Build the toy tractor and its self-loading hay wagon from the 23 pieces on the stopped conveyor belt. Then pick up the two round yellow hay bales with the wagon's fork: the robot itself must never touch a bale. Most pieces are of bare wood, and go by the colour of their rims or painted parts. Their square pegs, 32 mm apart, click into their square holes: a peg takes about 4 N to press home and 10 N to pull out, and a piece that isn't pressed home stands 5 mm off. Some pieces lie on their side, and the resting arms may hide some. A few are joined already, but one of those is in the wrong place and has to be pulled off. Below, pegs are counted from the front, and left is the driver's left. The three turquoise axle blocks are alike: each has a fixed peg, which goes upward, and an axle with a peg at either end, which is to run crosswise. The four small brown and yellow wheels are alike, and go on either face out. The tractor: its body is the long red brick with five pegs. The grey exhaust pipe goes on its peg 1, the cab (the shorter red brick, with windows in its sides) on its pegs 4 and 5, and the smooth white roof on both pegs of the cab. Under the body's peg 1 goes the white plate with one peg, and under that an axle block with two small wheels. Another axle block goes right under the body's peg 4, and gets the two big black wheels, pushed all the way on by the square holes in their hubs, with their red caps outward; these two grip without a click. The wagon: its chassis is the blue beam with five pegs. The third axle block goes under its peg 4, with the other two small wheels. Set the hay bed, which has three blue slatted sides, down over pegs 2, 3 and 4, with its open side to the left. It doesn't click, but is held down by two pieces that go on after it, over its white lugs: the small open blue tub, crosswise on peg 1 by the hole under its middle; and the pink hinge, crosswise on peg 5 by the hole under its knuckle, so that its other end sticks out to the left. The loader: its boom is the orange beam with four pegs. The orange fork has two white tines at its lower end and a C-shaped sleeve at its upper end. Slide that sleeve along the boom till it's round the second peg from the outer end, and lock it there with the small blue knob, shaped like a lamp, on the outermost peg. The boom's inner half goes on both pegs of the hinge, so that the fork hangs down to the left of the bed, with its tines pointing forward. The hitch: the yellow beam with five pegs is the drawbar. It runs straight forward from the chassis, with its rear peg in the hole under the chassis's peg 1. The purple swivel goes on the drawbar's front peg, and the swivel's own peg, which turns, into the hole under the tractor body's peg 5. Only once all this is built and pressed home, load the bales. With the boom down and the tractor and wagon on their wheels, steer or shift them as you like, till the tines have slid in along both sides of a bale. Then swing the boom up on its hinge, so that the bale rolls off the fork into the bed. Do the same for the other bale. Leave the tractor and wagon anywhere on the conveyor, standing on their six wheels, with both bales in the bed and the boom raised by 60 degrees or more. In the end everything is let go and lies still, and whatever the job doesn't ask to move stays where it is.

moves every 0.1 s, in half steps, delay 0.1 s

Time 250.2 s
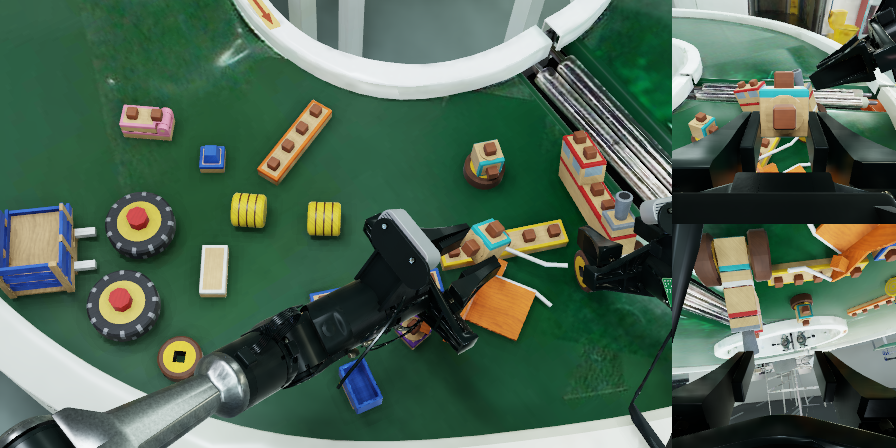C563 R579716357471560575404485475057 L542705347582522553444509582031

R548522513506510470500 L489492498491492486490
R532510508504506479500 L500492498496498491490
R523502503503504485500 L505492497
R519500502503504487500 L507494496
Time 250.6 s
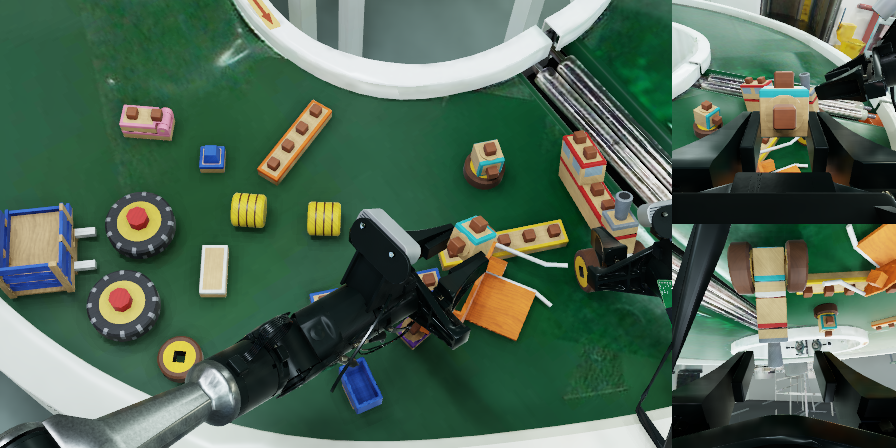C563 R584720359481562576402495479057 L539705347580520556440519578031

R519498502504504489500 L507494496
R519498502504504489500 L507494496505502497490
R517498503502502489500 L507494496
R511498502502500491500 L505498497
